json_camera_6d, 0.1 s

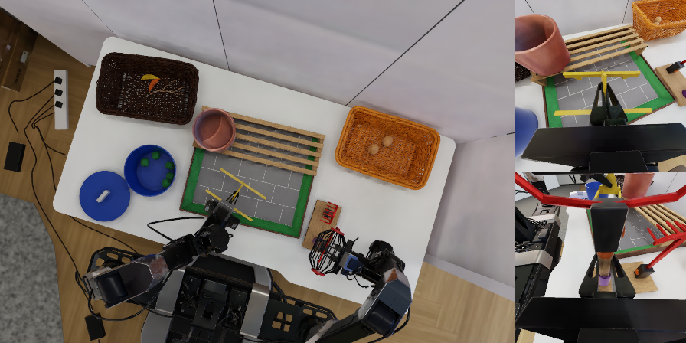R 190 220 1301, -86 -43 26, 45 -89 3, 19. L -65 72 1271, 48 -72 50, 84 55 -1, 4. Camera 1415, 0 -4 -100
{"right": {"position": [0.190, 0.220, 1.301], "rotation": [-0.224, -0.142, -0.964, 0.450, -0.892, 0.027], "gripper": 0.019}, "left": {"position": [-0.065, 0.072, 1.271], "rotation": [0.265, -0.425, -0.866, 0.835, 0.549, -0.014], "gripper": 0.004}}

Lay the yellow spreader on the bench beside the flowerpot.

{"right": {"position": [0.190, 0.220, 1.301], "rotation": [-0.224, -0.142, -0.964, 0.451, -0.892, 0.027], "gripper": 0.000}, "left": {"position": [-0.007, 0.057, 1.274], "rotation": [0.189, -0.454, -0.871, 0.914, 0.405, -0.013], "gripper": 0.000}}
